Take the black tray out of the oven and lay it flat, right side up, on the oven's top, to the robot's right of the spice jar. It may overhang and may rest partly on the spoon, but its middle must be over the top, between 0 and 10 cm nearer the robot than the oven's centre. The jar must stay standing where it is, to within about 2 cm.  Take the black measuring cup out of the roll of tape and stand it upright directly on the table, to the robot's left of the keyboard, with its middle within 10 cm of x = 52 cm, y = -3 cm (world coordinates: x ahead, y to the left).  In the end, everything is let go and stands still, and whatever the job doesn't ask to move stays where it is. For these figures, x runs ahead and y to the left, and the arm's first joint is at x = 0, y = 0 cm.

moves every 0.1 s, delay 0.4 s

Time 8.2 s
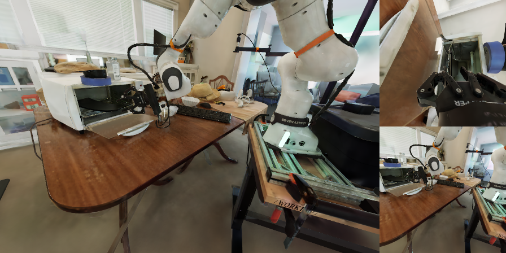C526 R417555404408532479466406506047e545446386

R500499500500500500484
R500499500500500500493
hold
hold
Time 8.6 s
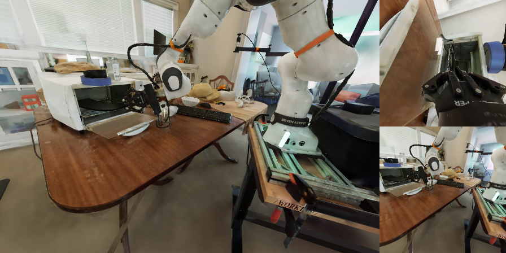C526 R417556404408532479466406506012e545446386

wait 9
R501495500
R501491500500500501496
R501484500501500502496
R501478499
R509477495501500503496
R518477491
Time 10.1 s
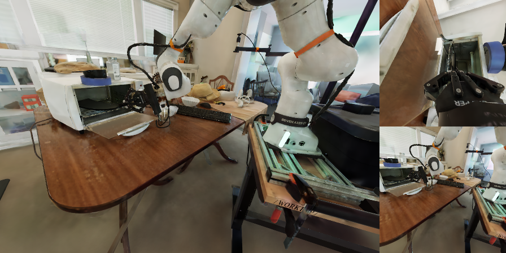C526 R417555404408532479466406506005e545446386

R532482483
R543485476
R539488478
R543487480501500503496
